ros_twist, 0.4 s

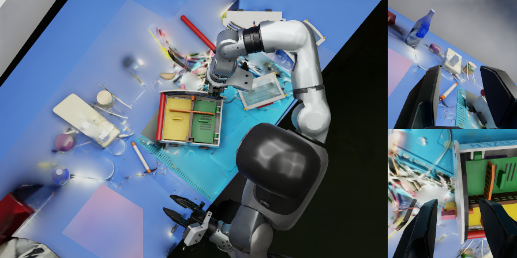R 253 -136 133, 3 8 -100, -39 92 7, 37. L 179 191 138, 100 5 6, 1 -87 49, 37. Camera 130 154 1206, 10 -15 -98, -84 -55 0

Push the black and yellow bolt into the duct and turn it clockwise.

right_twist: {linear: {x: -0.003, y: -0.019, z: 0.005}, angular: {x: 0.08, y: -0.06, z: -0.11}}
right_gripper: {position: 0.038}
left_twist: {linear: {x: 0.000, y: 0.000, z: 0.000}, angular: {x: 0.00, y: 0.00, z: 0.00}}
left_gripper: {position: 0.038}
